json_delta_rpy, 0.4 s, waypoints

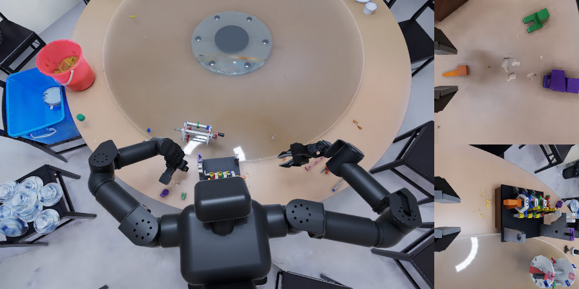R 259 -312 221, 0 64 -76, 100 0 0, 33. L 314 194 58, 1 0 -100, 55 84 0, 43. Camera 10 4 1258, 33 -1 -94, -9 -100 -2

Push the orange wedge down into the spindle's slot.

{"right": {"position": {"x": -0.1, "y": 0.2, "z": 0.0}, "grip": 0.32}, "left": {"position": {"x": 1.0, "y": -0.3, "z": -41.1}, "rotation": {"roll": 0.0, "pitch": 0.3, "yaw": 2.2}, "grip": 0.40}}
